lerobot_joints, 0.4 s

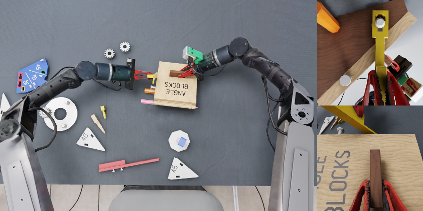R joints 21 157 -122 47 -61 -57, 501 -85 87, -19 80 -57, 88 -12 -47, 12. L joints -17 150 -101 -44 36 -82, 494 43 105, 3 -88 -48, 94 -14 31, 10. Camera 279 0 995, 11 1 -99, -2 -100 -1
{"right_j1.pos": 20.5, "right_j2.pos": 156.5, "right_j3.pos": -121.7, "right_j4.pos": 47.1, "right_j5.pos": -60.9, "right_j6.pos": -56.9, "right_grip.pos": 12, "left_j1.pos": -17.4, "left_j2.pos": 149.6, "left_j3.pos": -101.3, "left_j4.pos": -44.3, "left_j5.pos": 35.6, "left_j6.pos": -81.6, "left_grip.pos": 10}

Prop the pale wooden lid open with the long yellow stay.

{"right_j1.pos": 20.5, "right_j2.pos": 156.5, "right_j3.pos": -121.7, "right_j4.pos": 47.1, "right_j5.pos": -60.9, "right_j6.pos": -56.9, "right_grip.pos": 0, "left_j1.pos": -16.9, "left_j2.pos": 150.3, "left_j3.pos": -102.5, "left_j4.pos": -45.2, "left_j5.pos": 35.9, "left_j6.pos": -80.1, "left_grip.pos": 0}
